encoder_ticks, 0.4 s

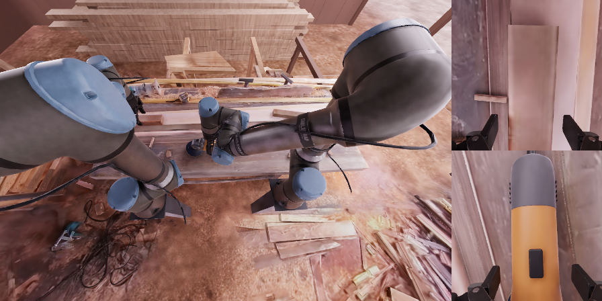R joints -18 -97 -125 -46 89 172, 267 32 66, 0 0 -100, -98 18 0, 88. L joints -63 -87 -124 -60 89 -62, 427 418 124, 0 0 -100, 100 -1 0, 80. Camera -121 -6 762, 46 -4 -89, -6 -100 2
1841,945,624,1520,3064,4003,88,1332,1058,637,1363,3063,1339,80

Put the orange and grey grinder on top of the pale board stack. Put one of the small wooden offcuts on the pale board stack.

1841,940,620,1528,3064,4001,30,1332,1054,632,1373,3063,1339,23
